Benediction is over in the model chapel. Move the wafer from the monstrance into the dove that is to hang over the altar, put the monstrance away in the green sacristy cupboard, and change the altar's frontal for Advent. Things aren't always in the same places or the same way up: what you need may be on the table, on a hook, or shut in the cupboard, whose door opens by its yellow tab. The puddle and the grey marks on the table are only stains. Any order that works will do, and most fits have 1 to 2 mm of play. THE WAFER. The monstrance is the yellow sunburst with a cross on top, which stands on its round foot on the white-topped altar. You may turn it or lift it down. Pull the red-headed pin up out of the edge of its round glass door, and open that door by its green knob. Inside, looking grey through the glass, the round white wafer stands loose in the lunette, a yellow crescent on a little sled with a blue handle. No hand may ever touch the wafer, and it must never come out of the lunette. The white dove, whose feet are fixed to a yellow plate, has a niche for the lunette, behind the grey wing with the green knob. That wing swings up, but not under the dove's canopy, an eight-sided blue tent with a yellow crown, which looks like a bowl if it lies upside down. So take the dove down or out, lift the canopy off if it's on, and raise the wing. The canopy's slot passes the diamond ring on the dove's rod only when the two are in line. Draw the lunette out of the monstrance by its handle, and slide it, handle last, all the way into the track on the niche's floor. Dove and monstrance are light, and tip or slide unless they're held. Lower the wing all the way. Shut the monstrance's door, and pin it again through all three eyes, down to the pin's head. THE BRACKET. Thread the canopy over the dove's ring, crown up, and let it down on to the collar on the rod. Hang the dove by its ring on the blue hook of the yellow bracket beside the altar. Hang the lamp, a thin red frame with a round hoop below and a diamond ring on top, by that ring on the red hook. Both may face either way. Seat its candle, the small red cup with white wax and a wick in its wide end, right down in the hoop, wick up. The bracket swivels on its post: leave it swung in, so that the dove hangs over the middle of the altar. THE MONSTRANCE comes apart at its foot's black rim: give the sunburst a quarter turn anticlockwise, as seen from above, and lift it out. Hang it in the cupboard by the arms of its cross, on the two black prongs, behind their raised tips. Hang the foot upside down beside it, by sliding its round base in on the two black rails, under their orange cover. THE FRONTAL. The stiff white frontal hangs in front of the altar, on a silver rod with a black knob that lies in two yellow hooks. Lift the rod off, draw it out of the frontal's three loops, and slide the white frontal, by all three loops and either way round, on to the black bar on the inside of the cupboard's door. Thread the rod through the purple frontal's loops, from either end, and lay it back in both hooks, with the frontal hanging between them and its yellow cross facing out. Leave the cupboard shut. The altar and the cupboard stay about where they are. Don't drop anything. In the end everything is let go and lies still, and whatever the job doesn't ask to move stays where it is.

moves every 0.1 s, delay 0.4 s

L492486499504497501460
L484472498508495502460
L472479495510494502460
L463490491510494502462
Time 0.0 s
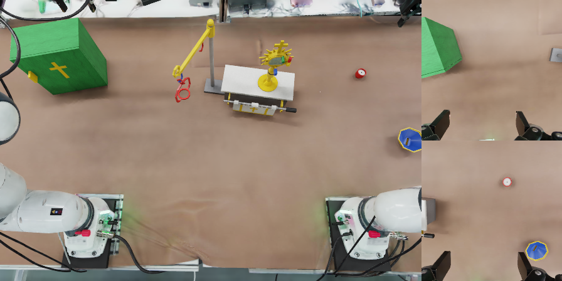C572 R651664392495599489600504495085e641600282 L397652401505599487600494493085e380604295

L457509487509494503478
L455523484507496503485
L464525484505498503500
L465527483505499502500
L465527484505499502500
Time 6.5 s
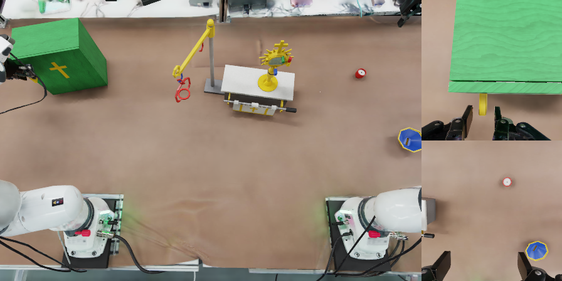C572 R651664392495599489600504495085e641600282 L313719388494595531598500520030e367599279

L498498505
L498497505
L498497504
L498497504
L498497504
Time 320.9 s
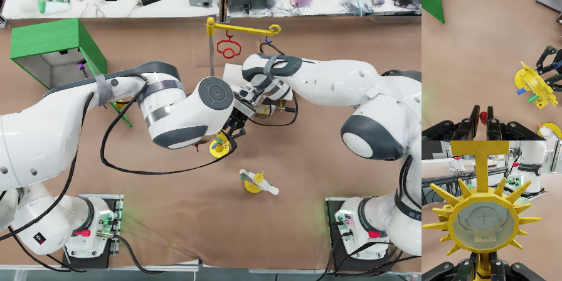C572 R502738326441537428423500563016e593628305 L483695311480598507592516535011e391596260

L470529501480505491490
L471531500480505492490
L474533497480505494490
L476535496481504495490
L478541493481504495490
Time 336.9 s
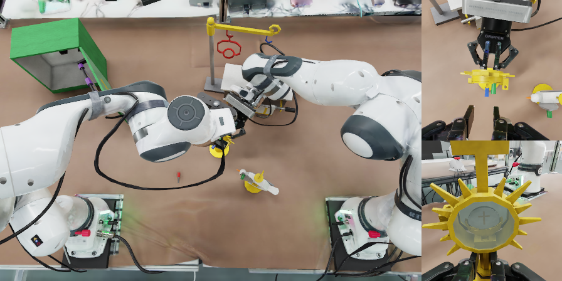C572 R502738326441537428423500563016e593628305 L496701315511597520586501449026e386596256

L510516501
L510516501
L509517502
L509516502
L508513501
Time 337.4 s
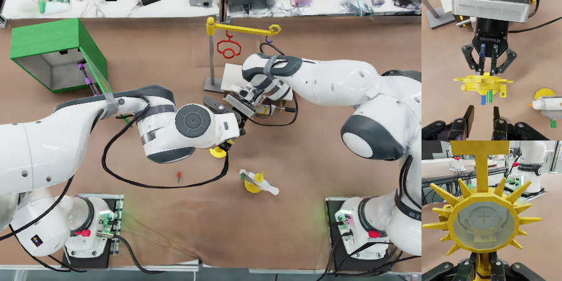C572 R502738326441537428423500563016e593628305 L499707317512597522585502447026e390596260

L507511501
L507508501
L506507501
L506507501
L506507501
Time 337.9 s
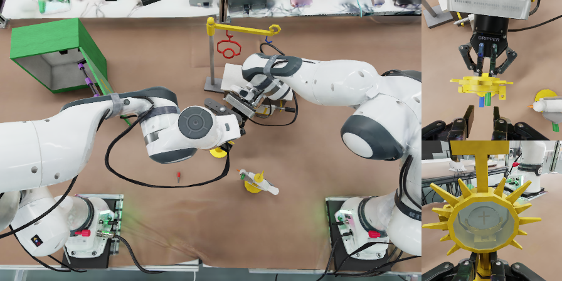C572 R502738326441537428423500563016e593628305 L499710317512597522585502447026e392597261

L506507501
L506507501
L505507501
L504505501
L503503500
L501500500
L501498500
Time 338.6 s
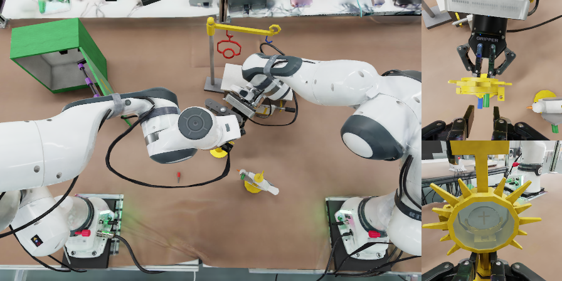C572 R502738326441537428423500563016e593628305 L500711317513597522585501447026e392597261

L501497500
L501497500
L501497500
L501497500
L501497500
L500497500
L500497501
L500497501
L500497501
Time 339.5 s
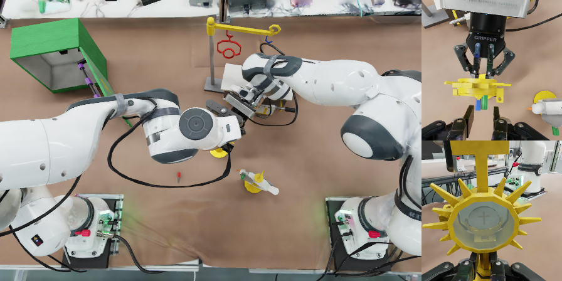C572 R502738326441537428423500563016e593628305 L501712317513597522585500447026e393597262

L500497500
L501497500
L501497500
L501502502
L502508503
L502512504
L502515503499501500500
L502517503
L501513502
L501512502
L501511502
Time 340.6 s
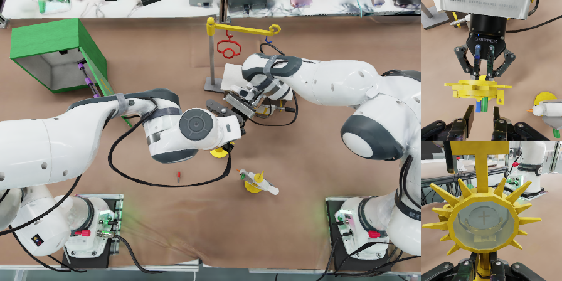C572 R502738326441537428423500563016e593628305 L501713318514596523585501447026e394597263

L501512503
L501512503
L500510502
L500507502
L500505501
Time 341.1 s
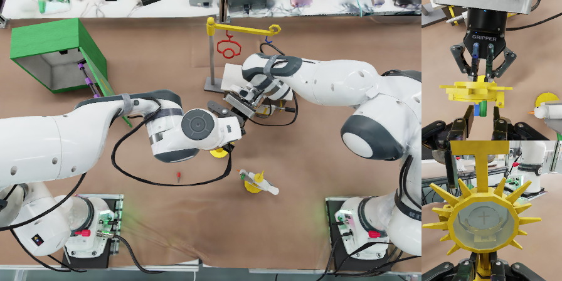C572 R502738326441537428423500563016e593628305 L502717318514597522584500446026e396598265

L499503501
L499503501
L499503501
L499503501
L499503501
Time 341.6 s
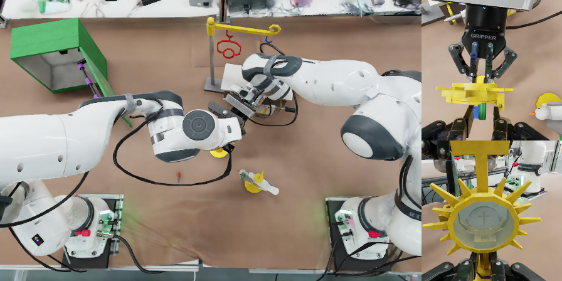C572 R502738326441537428423500563016e593628305 L502719319514597522584500446026e397598266

L499503501
L499503501
L500502501
hold
hold
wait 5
